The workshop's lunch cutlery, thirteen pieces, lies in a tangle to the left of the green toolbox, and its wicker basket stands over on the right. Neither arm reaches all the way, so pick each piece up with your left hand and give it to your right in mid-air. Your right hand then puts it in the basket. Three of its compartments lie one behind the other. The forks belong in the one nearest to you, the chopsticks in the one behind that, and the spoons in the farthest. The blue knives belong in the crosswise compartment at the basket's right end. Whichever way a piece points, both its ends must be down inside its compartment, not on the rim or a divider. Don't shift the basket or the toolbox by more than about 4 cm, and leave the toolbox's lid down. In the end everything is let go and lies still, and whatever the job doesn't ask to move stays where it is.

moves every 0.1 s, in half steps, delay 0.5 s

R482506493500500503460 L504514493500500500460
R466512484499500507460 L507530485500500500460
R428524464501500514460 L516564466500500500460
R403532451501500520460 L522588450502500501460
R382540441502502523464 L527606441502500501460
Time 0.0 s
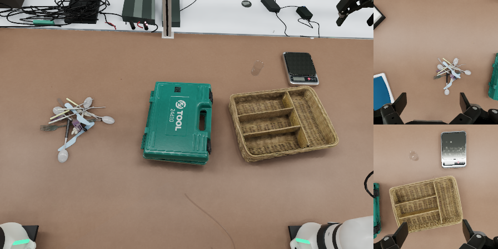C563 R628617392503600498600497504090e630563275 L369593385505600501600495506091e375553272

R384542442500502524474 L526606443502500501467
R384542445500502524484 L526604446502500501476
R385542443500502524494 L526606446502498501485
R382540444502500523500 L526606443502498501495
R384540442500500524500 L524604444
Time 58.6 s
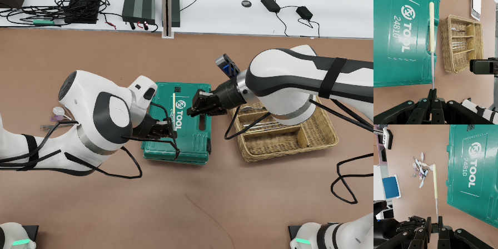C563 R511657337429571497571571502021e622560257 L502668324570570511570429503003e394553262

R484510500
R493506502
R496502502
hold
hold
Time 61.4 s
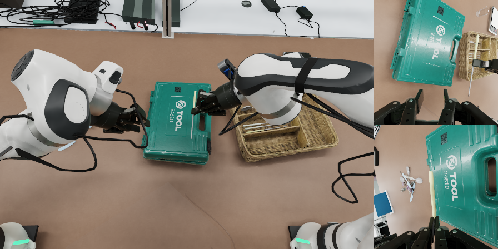C563 R519669346435576504575564484005e618561263 L475663329558580515578440519039e390551239

R629540524479550472495 L394550556483474525500
R627544525479550472495 L392550555484474528500
R625550526478552473495 L392550555484474528500
R621554528478552473495 L395550555485474527500
R604552526481544476495 L403544551486476522500
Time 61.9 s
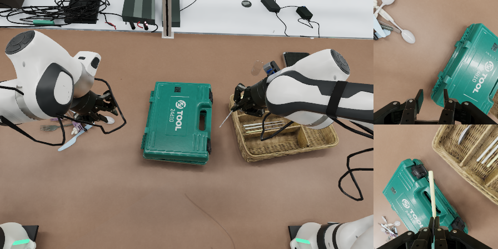C563 R554676354461591513568539437005e626559254 L446676344535593514581463546039e390551252

R591548523484538478495 L414538545487478521500
R558532516489528485495 L444522528491486516500
R536518510494516489495 L467514517495492512500
R512504505498506496495 L486504504498496506500
R504500501 L492502501
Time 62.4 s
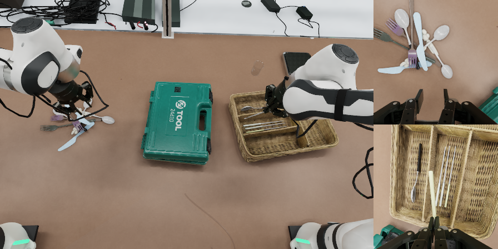C563 R588689360489599506535509407005e626560259 L418690358511599505572489569039e381554275

hold
hold
hold
hold
hold
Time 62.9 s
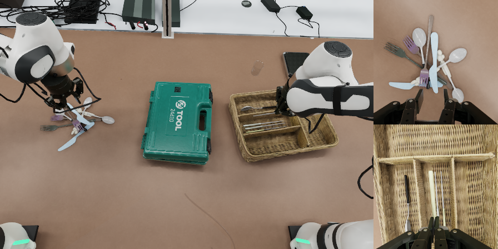C563 R600695363500600500519500402005e626561267 L407695363501600500566499575039e374558286

hold
hold
hold
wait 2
R498514499 L488510514497500503500
R497528500 L477522527493500508500
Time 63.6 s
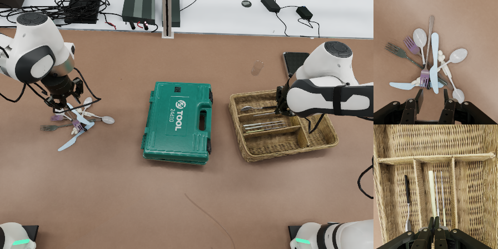C563 R600695363499600500519500402005e625562269 L406695363500600500565500576039e373560289

R499554502 L460540553488500511500
R499568504500502500495 L450550568484500513500
R502570504 L447560565483500514500
R502560504 L452566556484500515500
R502546504 L470570529492500509500
R502538504 L482568511497500503500
R502524504 L490548497
R502516504 L494530498
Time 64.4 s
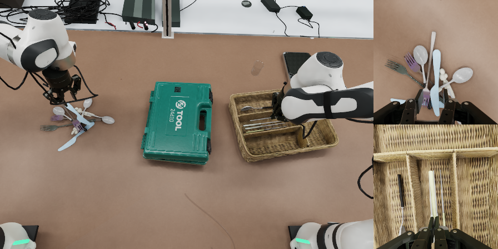C563 R599706363499600499518500402005e625563275 L397704373492599490565513575039e370568300

R500506503 L502508501
R500504503
hold
hold
hold
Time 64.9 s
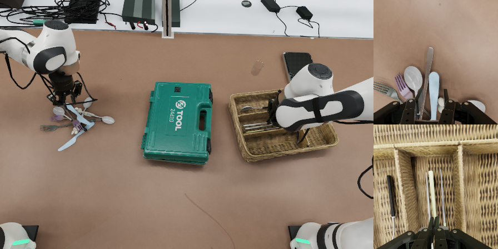C563 R600716363499600500518500402005e624567284 L390721378487598484564521574039e368582313

hold
hold
hold
R500504500 L500504497
R500508500 L498510496
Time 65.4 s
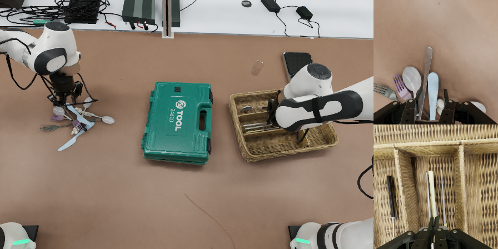C563 R600717363499600500518500402005e624567285 L390721378486598484564521574039e368582314

R500508500 L498512499
R500506500 L499512502
R500504500 L499508502
R500504500 L500508500
R500504500 L500508500
R500504500 L500508500
L500508500
L500508500
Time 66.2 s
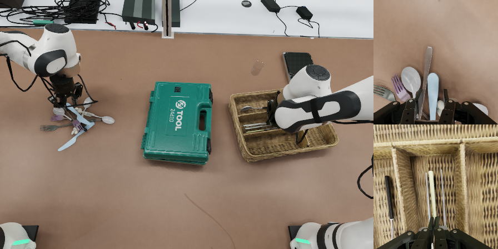C563 R600718363499600500518500402005e624568286 L390723378487598484564521574039e368583314

L500508500
L500500500
hold
hold
hold
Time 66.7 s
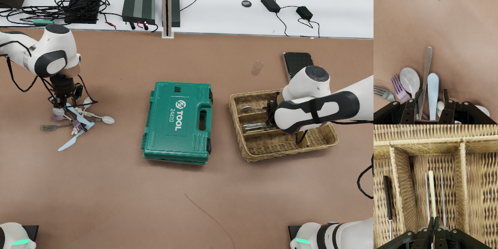C563 R600719363499600500518500402005e623568287 L390723378487598484564521574039e368583314

R500500500500500500514 L500500500500500500461
R500500500500500500510 L500500500500500500461
R500500500500500500510 L500502500500500500465
L500504500500500500474
R500484500 L501484498500500500484
R500466500 L501462498500500500492
R500424497 L501416496
R500396494 L500378497
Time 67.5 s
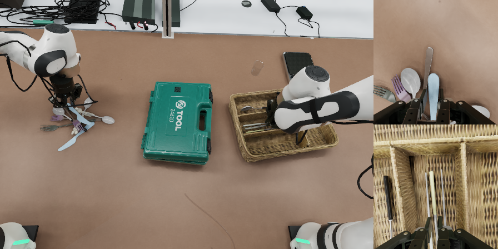C563 R600719363499600500518500402015e623568286 L389723378486598484564521574021e368582314

R498378493503486508500 L507358495503508490500
R495380493510472513500 L515362492509516481500
R478388486513464519500 L545384481514518475500
R460392482514460520500 L575398477515518473500
R430408474514460523500 L615434467515520473500
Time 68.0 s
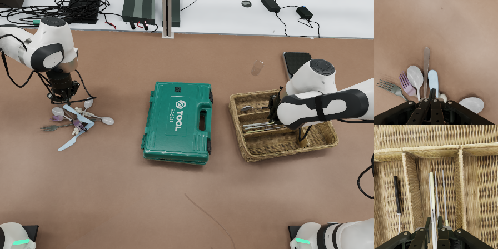C563 R600709364499600501518501402015e624565278 L390712378487598485564520574000e369577309

R415426469514460523500 L624460467515520473500
R395454465516460522500 L629482466514520472500
R388466464516460522500 L630484469515520473500
R388478464516460522500 L631482468515518473500
R388478464516460522500 L634484465515518473500
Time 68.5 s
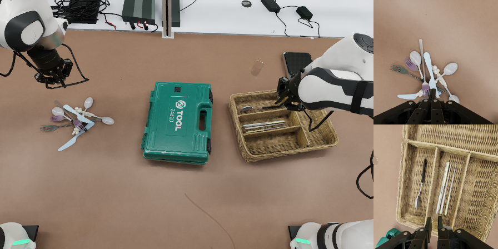C563 R591676361482598510547518414015e628559252 L406679375506600498577497563000e374559286

R390476466516460522500 L632486466515520473500
R387476466516460522500 L631484470516520472500
R386476470514460523500 L632484469516520472500
R386478470516460522500 L634484467515520473500
R386478470517460523500 L637484470515520473500
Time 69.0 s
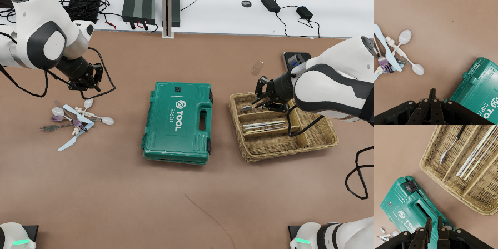C563 R565667353462592513569537438015e631559244 L437675368528596508583471548000e381554276

R386476467517460523500 L635484471515520473500
R397478472514464520500 L620486474514518475500
R409480477511468518500 L607486476511516478500
R439486485508478512500 L573490486509512484500
R462492491503486508500 L548492491505508488500
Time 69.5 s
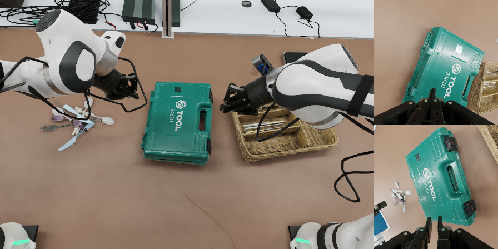C563 R535661343442581508577558473015e630559248 L472671359552584515580446527000e386555276

R485496495502494504500 L518496497
R493496499 L508494499
L503496500
L503498497
L503498497
